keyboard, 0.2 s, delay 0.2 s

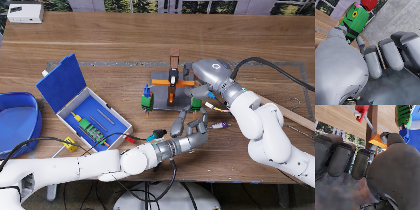R 82 887 458, -32 94 14, -5 13 -99, 10, tips -67 -152 222, -66 -170 224, -35 -148 128, -15 -150 123, 1 -156 118. L 123 1009 433, 19 -14 97, 98 -2 -19, 26, tips -57 153 220, -57 188 220, -27 155 120, -5 155 118, 13 161 109. Camera 1195, 0 92 40, 100 0 0

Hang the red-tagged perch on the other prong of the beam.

R> x10 L> f1 z17
